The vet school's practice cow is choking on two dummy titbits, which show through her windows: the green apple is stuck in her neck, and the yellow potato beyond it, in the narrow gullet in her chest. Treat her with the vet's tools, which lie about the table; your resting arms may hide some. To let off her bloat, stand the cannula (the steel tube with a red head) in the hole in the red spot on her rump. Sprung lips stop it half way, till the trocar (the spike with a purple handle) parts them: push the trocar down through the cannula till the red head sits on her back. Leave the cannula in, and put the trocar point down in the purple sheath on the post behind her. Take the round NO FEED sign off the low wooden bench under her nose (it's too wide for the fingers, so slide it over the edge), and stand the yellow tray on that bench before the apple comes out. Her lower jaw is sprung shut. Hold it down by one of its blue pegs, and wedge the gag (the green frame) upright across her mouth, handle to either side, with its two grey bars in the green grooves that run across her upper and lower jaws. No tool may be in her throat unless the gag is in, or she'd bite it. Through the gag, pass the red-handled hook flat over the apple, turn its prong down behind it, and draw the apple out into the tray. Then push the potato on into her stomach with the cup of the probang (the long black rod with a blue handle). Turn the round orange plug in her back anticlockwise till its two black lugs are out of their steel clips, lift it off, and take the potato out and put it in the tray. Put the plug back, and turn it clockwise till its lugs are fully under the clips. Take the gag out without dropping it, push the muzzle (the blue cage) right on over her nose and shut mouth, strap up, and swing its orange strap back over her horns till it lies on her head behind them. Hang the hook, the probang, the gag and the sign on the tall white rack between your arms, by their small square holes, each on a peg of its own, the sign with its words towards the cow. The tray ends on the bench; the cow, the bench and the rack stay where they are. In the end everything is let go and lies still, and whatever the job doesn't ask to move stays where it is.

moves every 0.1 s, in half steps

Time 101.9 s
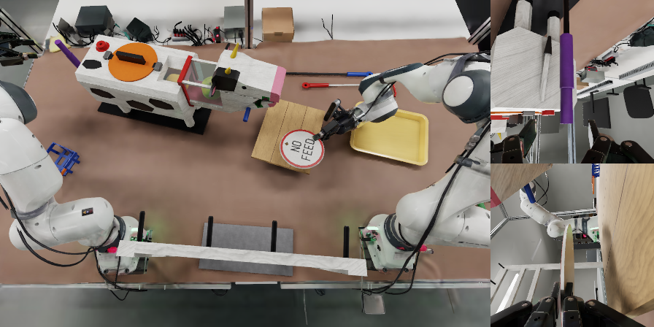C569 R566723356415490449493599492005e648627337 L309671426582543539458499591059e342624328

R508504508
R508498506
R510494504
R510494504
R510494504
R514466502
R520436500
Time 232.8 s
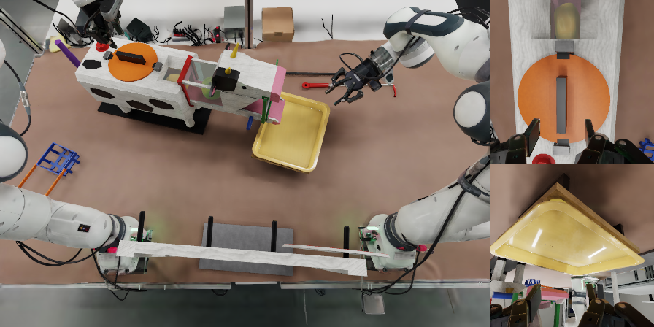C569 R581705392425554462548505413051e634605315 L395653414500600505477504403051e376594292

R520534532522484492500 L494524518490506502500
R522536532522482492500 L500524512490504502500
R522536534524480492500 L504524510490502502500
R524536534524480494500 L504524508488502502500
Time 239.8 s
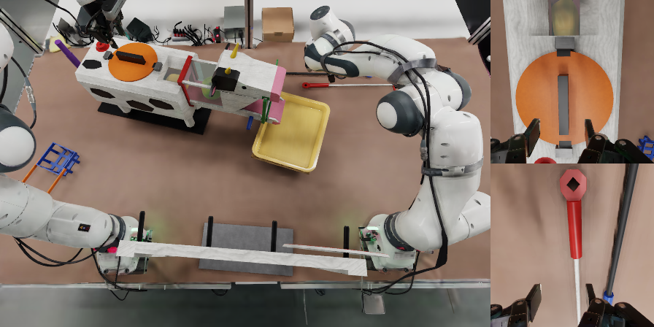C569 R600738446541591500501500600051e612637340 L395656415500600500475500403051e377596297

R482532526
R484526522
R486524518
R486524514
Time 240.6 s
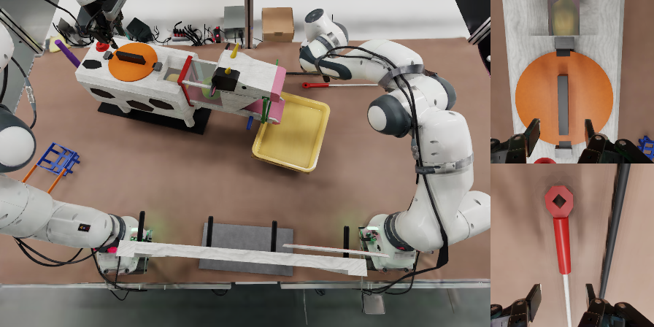C569 R596743450541591502499498600051e610644342 L395656415500600500475500403051e377596297

R498512500
R498510500
R498508498
R498508498
R498510498
R498510498
R498512496
R498512496
R498512496
R498510496
R498510498
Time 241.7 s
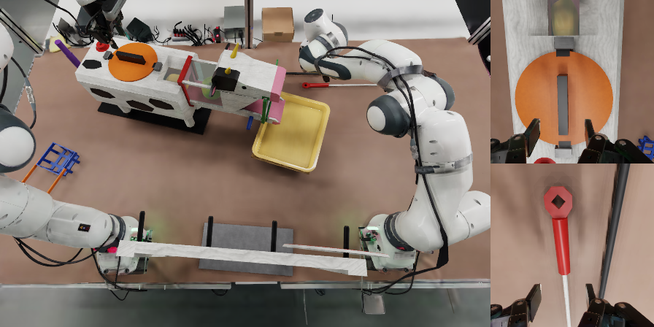C569 R596743450541591502499499600051e610645342 L395656415500600500475500403051e377596297

R498510498
R498508498
R498506498
R498506498
R498506498
R498506498
R498506498
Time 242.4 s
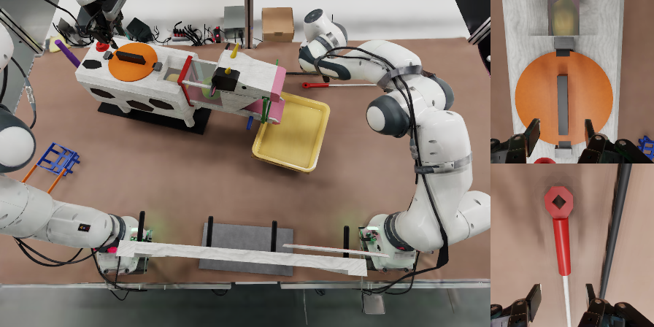C569 R596743450541591501499499600051e610645343 L395656415500600500475500403051e377596297

R498506500
R498504500
hold
hold
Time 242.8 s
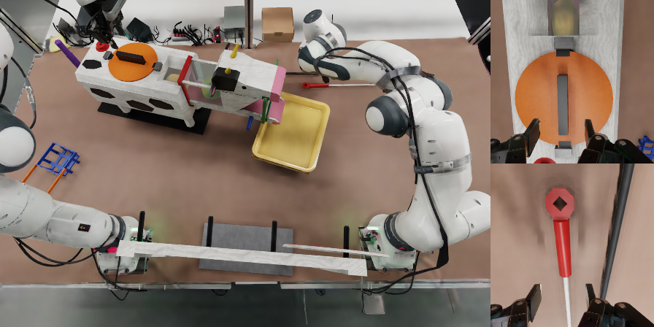C569 R596744450541591501499500600051e610646343 L395656415500600500475500403051e377596297

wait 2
R500526498
R500546498
R498548498
R498554502500500502493
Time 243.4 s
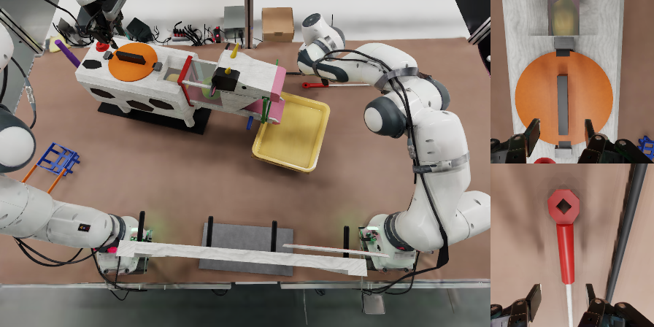C569 R596748449541591499499501600051e610648343 L395656415500600500475500403051e377596297

R496548506502502502493
R496542508504502502493
R496534508
R496526508
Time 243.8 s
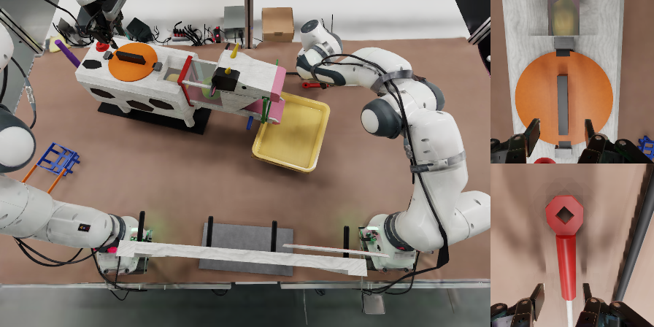C569 R596755449541591499498502600044e609652344 L395656415500600500475500403051e377596297

R498522508504502502494
R498520508504504502494
R498520508504504502494
R498522508506504502500
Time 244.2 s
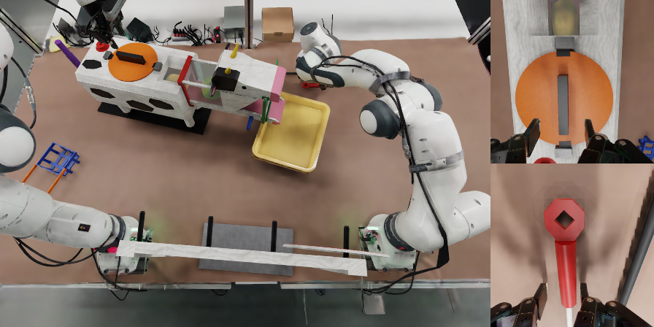C569 R596757449541591498498503600038e609653345 L395656415500600500475500403051e377596297

R498520508506504502500
R498516508506504502500
R500508508504504502500
R500504508506504500500
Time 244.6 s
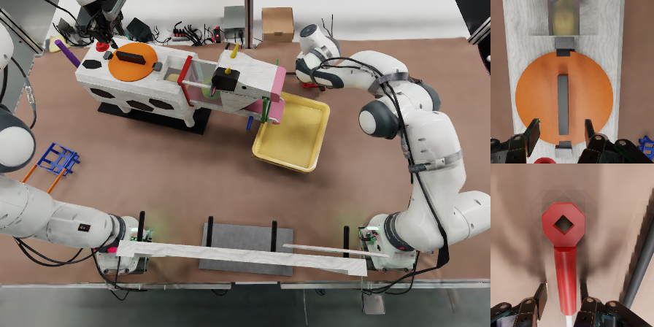C569 R596759448541591498498503600038e609655345 L395656415500600500475500403051e377596297

R500502508506504500500
R500502506
R500502506
R500502506
R500502506
R500502506
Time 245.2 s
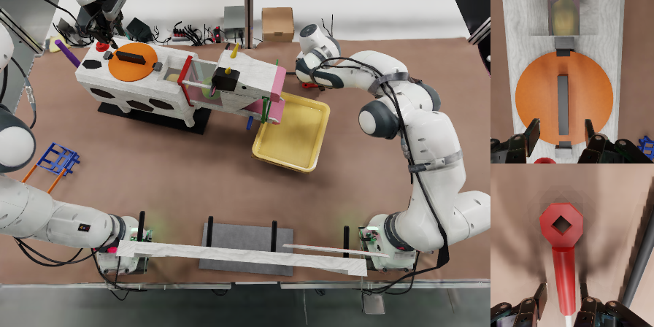C569 R595759449541591499499502600038e609655345 L395656415500600500475500403051e377596297

R502502506
R502504504
R502502502
R502502500
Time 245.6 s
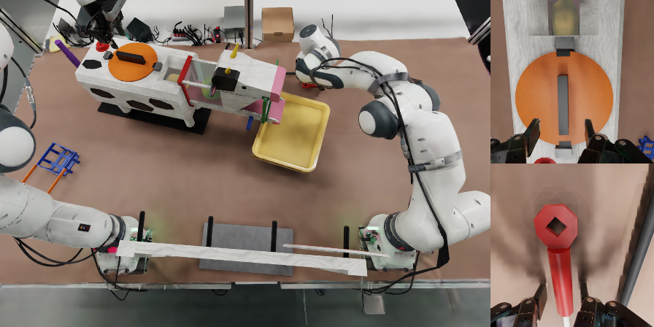C569 R595760450541591500500500600038e609655345 L395656415500600500475500403051e377596297

hold
hold
hold
R502500500500500500462
R502500498500500500462
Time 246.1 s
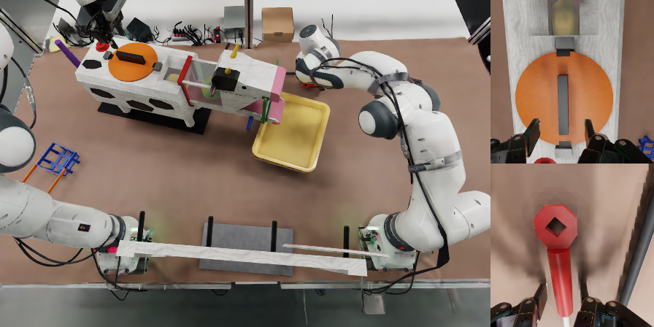C569 R595760450541591500500500600031e609655345 L395656415500600500475500403051e377596297

R502500498500500500463
R502500498498500500477
R504500498498500500480
R504500498498500500480
R504500498498500500480
R504500498
R504500498
R502500498
hold
R502476496
R500452496
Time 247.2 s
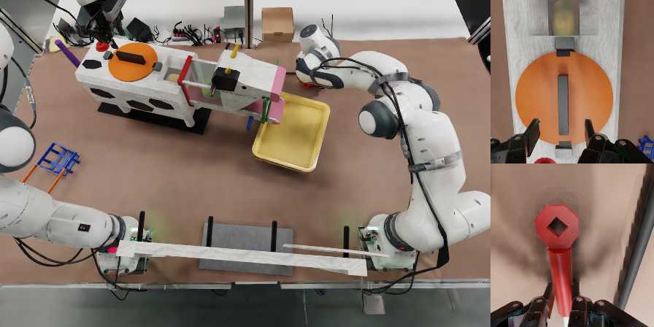C569 R596759450541591500500500600020e609654345 L395656415500600500475500403051e377596297

R500418496
R500386494
R500356492
R498338488
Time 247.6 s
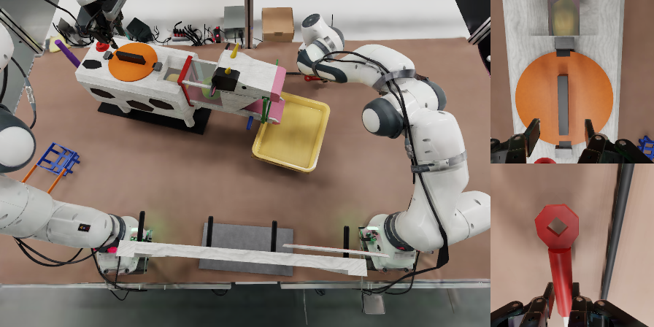C569 R596746452542591501501499600020e610649344 L395656415500600500475500403051e377596297

R502332480496502504490
R504332474496506504490
R520356460498522508490
R532382448500534512490
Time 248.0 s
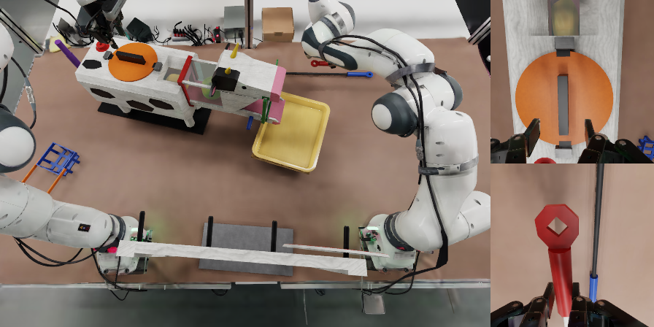C569 R599722451543590500506497600020e612639340 L395656415500600500475500403051e377596297

R542416438502546516490
R546442428502552518490
R548456420500554518490
R546460412500556516490
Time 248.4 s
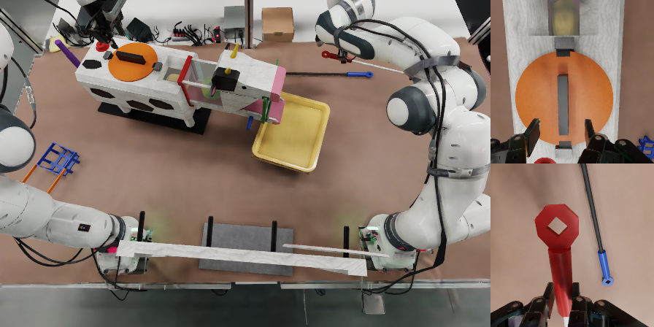C569 R607713447538592495527494596020e616631338 L395656415500600500475500403051e377596297

R542458408500556516490
R540456404500556516490
R536456402500556514490
R536456400500556514490
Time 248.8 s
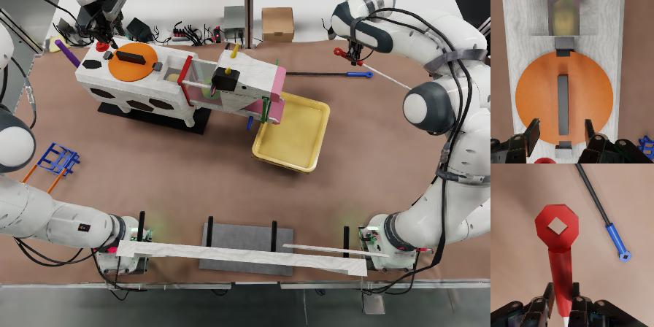C569 R616707438531594487555493583020e622621332 L395656415500600500475500403051e377596297

R532458398500558514490
R530460396500558514490
R530460394500558514490
R528460394500558514490
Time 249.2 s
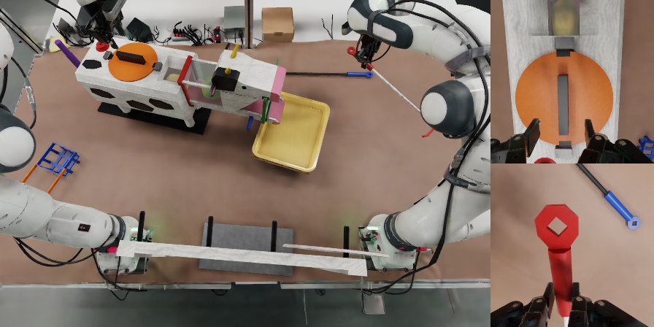C569 R623702429525595482576493564020e626613325 L395656415500600500475500403051e377596297

R524462392500558514490
R522462392500558514490
R518462392500558514490
R516464394500558514490
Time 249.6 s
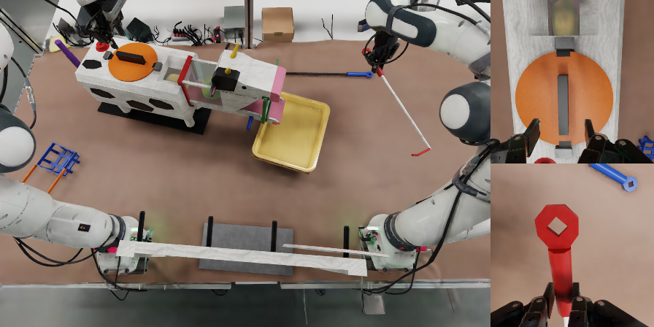C569 R630698418517596477591493540020e630606317 L395656415500600500475500403051e377596297

R512464394502558514490
R510464394502558514490
R508466394502558514490
R506466396502558514490
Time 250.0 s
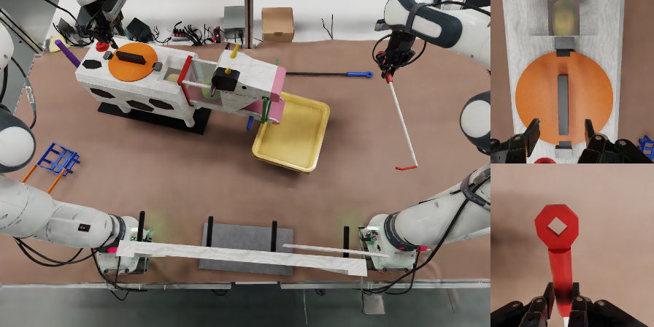C569 R634694408510596475598494517020e633601309 L395656415500600500475500403051e377596297

R504468398502558514490
R500468400502558516490
R498470402504558516490
R496470404504558514490
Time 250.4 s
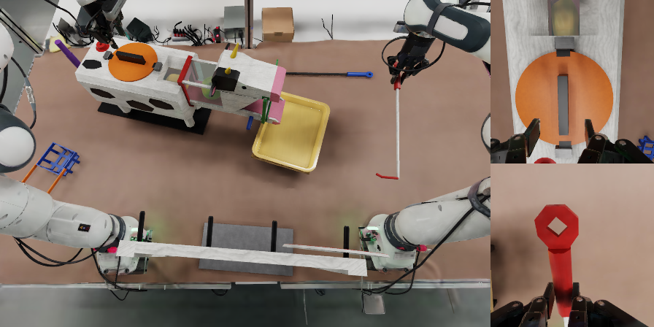C569 R639689396500596474599496485020e636596297 L395656415500600500475500403051e377596297

R494472406504560514490
R492472408504560514490
R490474412506560516490
R488476414506558516490
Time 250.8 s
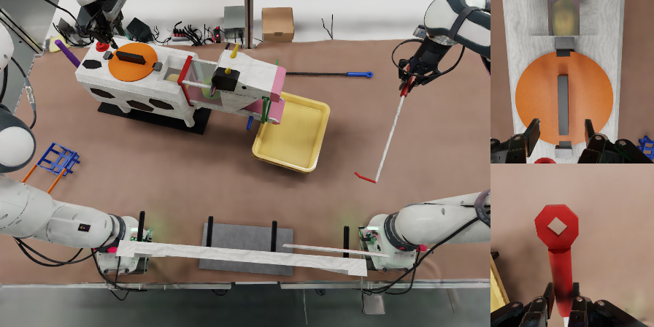C569 R641686385492596475591497458020e639593286 L395656415500600500475500403051e377596297

R486478416506558516490
R484480416506558514490
R482482418506558514490
R480482420506560516490
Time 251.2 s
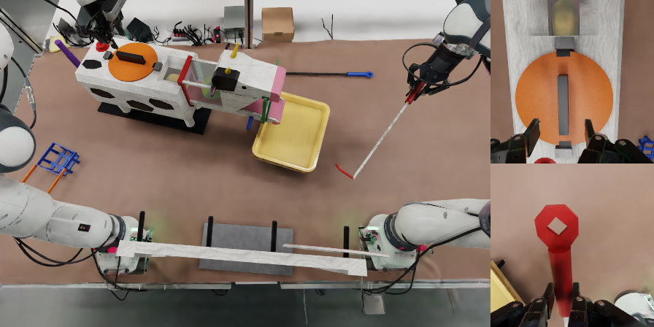C569 R643683376484596479575498434020e640592274 L395656415500600500475500403051e377596297

R480484422506560516490
R480484426506558516490
R478488442508542514490
R474490448508540516490
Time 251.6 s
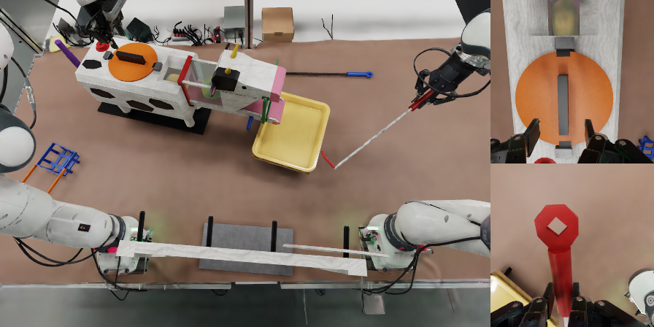C569 R644681368478596484557499418020e641592262 L395656415500600500475500403051e377596297

R472492454506538516490
R472494456506538514490
R474494464506528514490
R474494468506524512490
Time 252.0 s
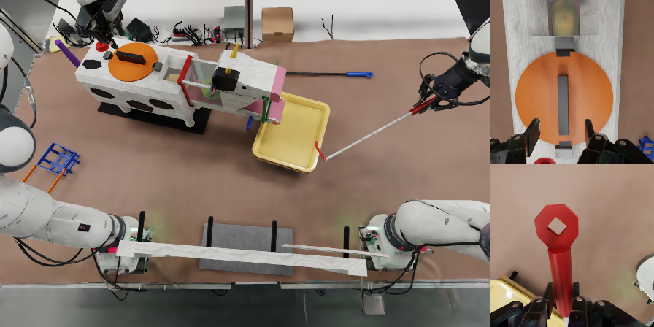C569 R644681363474596487545500411020e640593256 L395656415500600500475500403051e377596297

R472494472506524514490
R472494472506526514490
R474494472506526514490
R474494470508526512490
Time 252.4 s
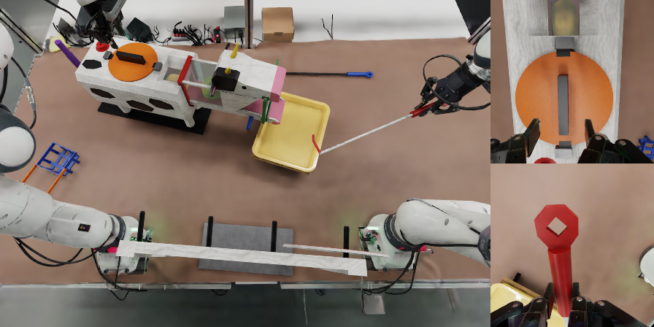C569 R644681360471595490535500406020e640594251 L395656415500600500475500403051e377596297

R474494474508522512490
R472494480508516510490
R472494484508510510490
R472494490508506510490
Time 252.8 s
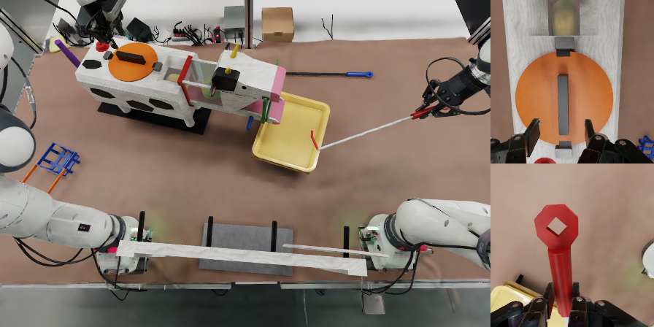C569 R644681358471595492530501405020e639594248 L395656415500600500475500403051e377596297

R472494492506506510490
R474494492506506510490
R474494494506506510490
R474494494506506510490
R474494494506506510490
R474494494506506510490
R474494492506506510490
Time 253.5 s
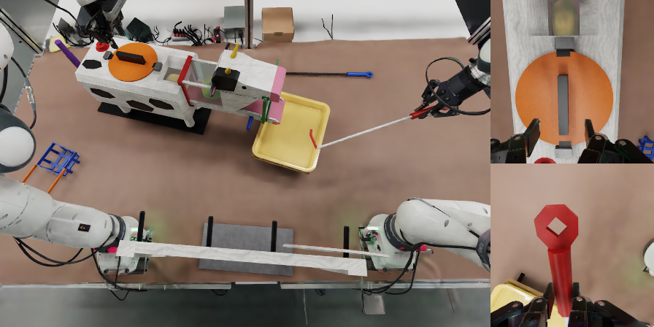C569 R643681358469595492529501404020e639595248 L395656415500600500475500403051e377596297

R480494492506504508490
R486494492504502504490
R490496494
R490496496
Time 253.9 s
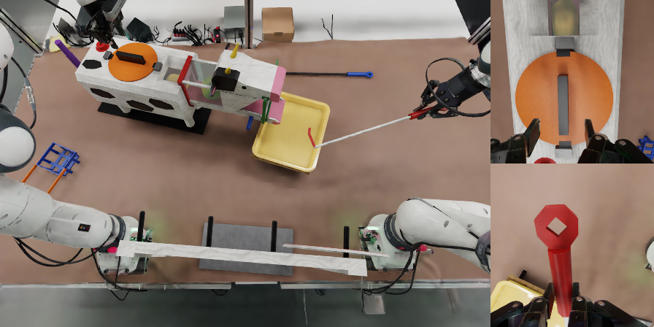C569 R642681358468594494528503404020e639595246 L395656415500600500475500403051e377596297

R492498496
R492498498
R492498498
R492498498
R492498498
R492498498
R494498496
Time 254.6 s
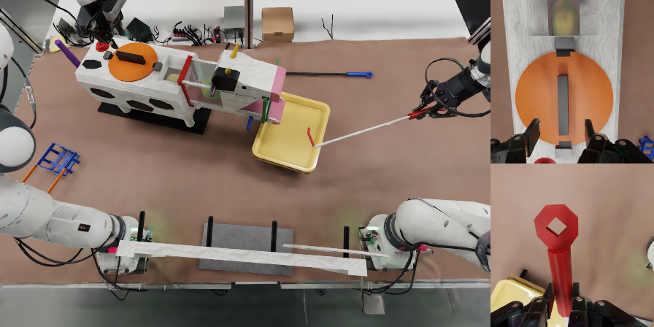C569 R641681358467594494528504404020e639595246 L395656415500600500475500403051e377596297

R496498496
R498498498
hold
R498500486500516504490
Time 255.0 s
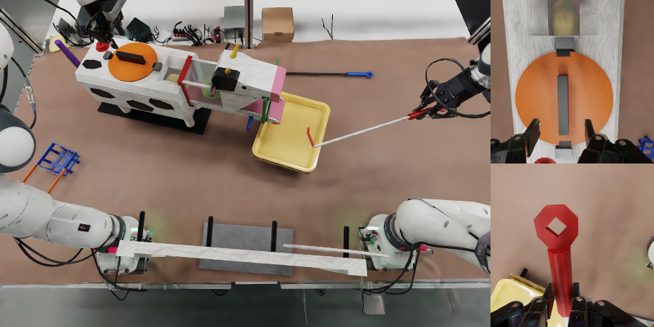C569 R641680357467594495527504404020e638595245 L395656415500600500475500403051e377596297

R496502470498532506490
R496504458498544508490
R494506450498550508490
R490508448498552510490
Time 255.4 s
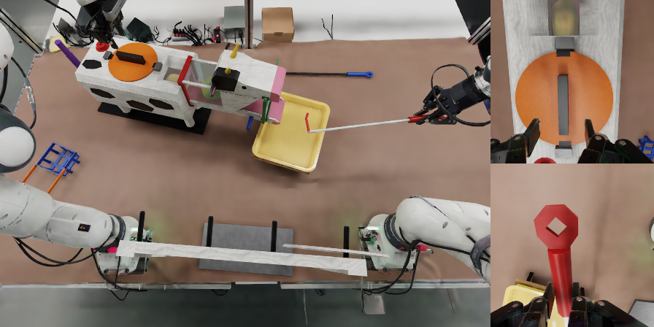C569 R641681353462593500505502400020e635598238 L395656415500600500475500403051e377596297

R486510448498554510490
R462510460498548510490
R438510472500544508490
R446506484500528504490
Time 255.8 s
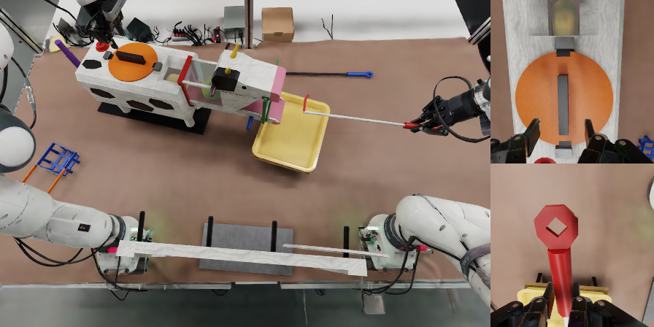C569 R635683347458591508481499402020e630603228 L395656415500600500475500403051e377596297

R446502496502516502490
R452498506502508500490
R452496512
R458494512
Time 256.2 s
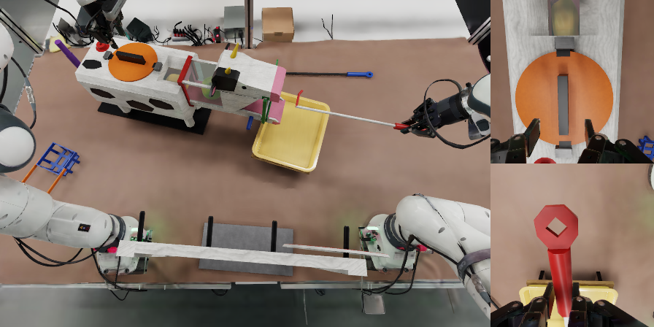C569 R629684348459591511475500403020e628606224 L395656415500600500475500403051e377596297

R460494510
R462492508
R464492508
R466492508
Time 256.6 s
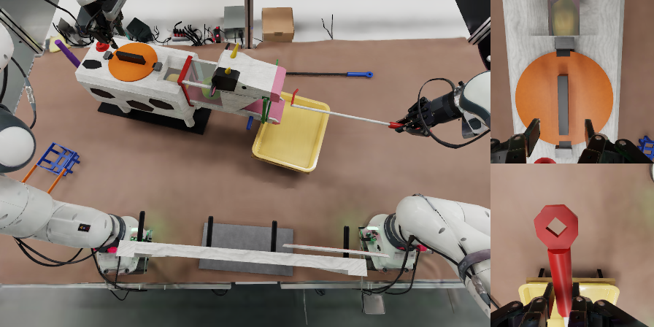C569 R625684348460591511474500403020e627606224 L395656415500600500475500403051e377596297

R466494506
R468494506
R468494506
R474494506
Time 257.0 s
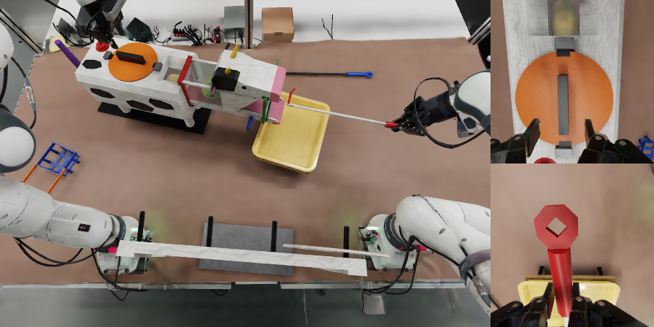C569 R622684349460591511474500403020e627606224 L395656415500600500475500403051e377596297

R478492504
R482492504
R484492502
R486492502
R486492502
R486492502
R486492502
R486492502
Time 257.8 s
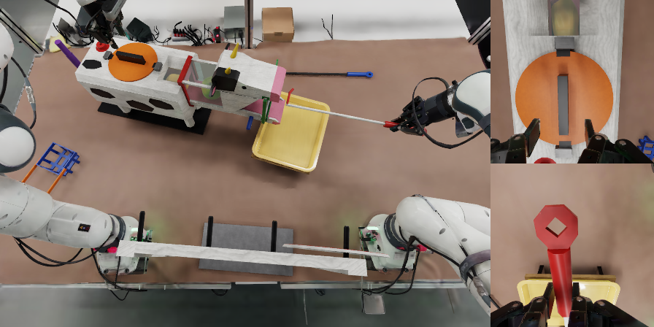C569 R621684349460591511474500403020e628606224 L395656415500600500475500403051e377596297

R486492502
R492494502
R496494502
R500494502
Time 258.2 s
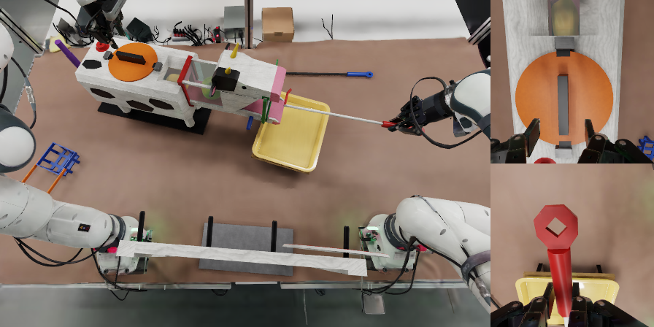C569 R620684349460591511475500403020e629606224 L395656415500600500475500403051e377596297

R502494502
R500494502
R500494502
R500494502
R500494502
R500494502
R500496502
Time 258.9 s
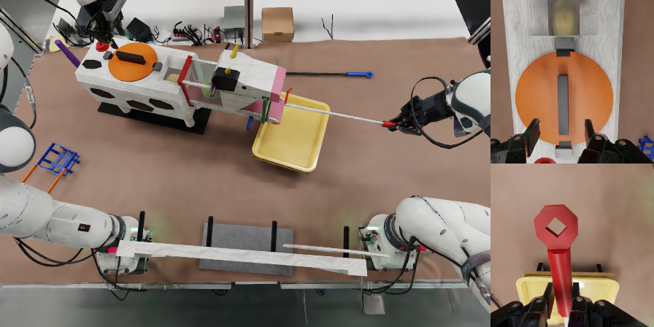C569 R620684349459591511475500403020e629606224 L395656415500600500475500403051e377596297

R500496502
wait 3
R488502506
R474504510498500502490
R464506514
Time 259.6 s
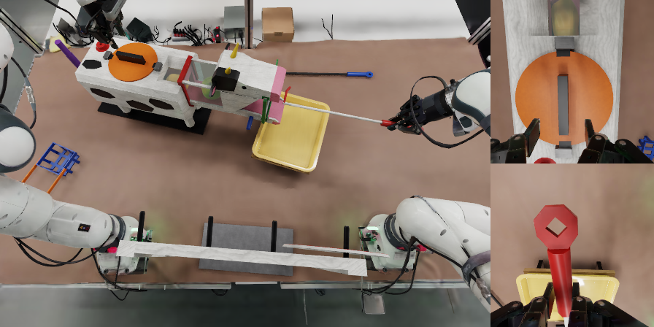C569 R618683350458590511475500403020e630606224 L395656415500600500475500403051e377596297

R458510518
R456510520496500500490
R456510520
R458508520
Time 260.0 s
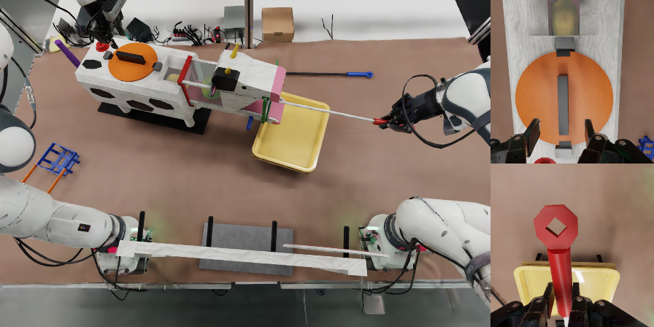C569 R611682351457590512475501403020e631606224 L395656415500600500475500403051e377596297

R458504522
R470504520
R472504520
R476506518
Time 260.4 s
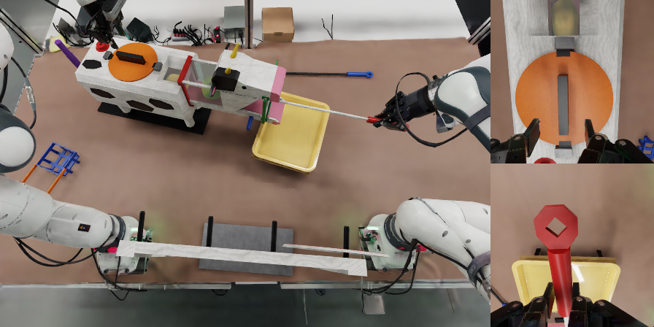C569 R606682353457590511475500403020e631605225 L395656415500600500475500403051e377596297

R476506518
R480506516
R480506516
R480506516
